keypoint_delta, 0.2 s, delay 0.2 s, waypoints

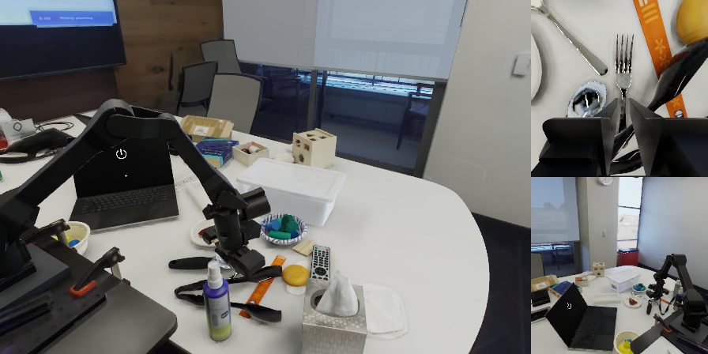R -74 587 632, 10 99 8, 66 0 -75, 15. Camera 616, 0 45 89, 100 0 0

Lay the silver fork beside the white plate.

R500509500503499498497499504
